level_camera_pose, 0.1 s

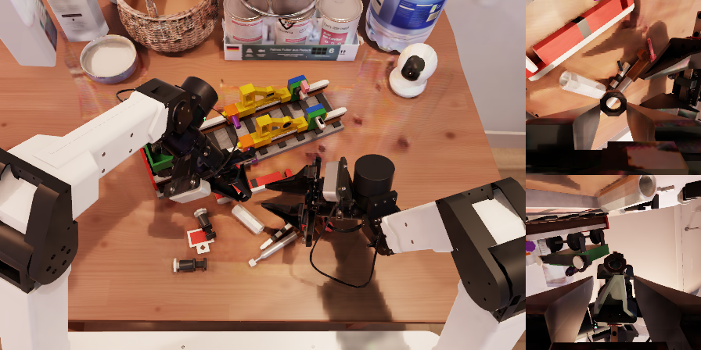R 32 695 303, -98 16 15, -18 -15 -97, 38. L -18 694 308, 60 75 -28, 77 -63 -3, 25. Camera 784, 3 90 44, 100 -3 0
R508674326402516515482485403038 L496673327560575472577437497025

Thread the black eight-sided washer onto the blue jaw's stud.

R506675325402516514483484403038 L496673327560575472577437497013
